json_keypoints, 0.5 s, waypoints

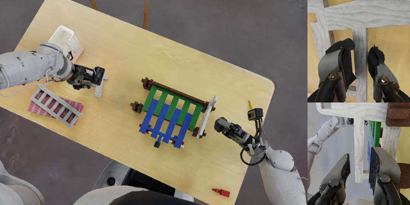R 415 -138 107, 25 97 1, 2 0 -100, 24. L 372 424 24, 10 -25 -96, -98 -17 -6, 16. Camera 204 42 920, 22 9 -97, 39 -92 0
{"right": {"points": [385.1, -254.2, 105.7, 414.6, -138.1, 129.0, 415.3, -137.9, 84.6]}, "left": {"points": [359.8, 454.0, 139.7, 354.1, 421.0, 23.1, 389.9, 427.2, 25.2]}}

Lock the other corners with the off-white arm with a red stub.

{"right": {"points": [385.1, -254.2, 105.6, 414.6, -138.1, 129.1, 415.3, -137.9, 84.4]}, "left": {"points": [360.7, 434.8, 187.6, 363.5, 402.9, 71.5, 383.1, 406.4, 72.7]}}
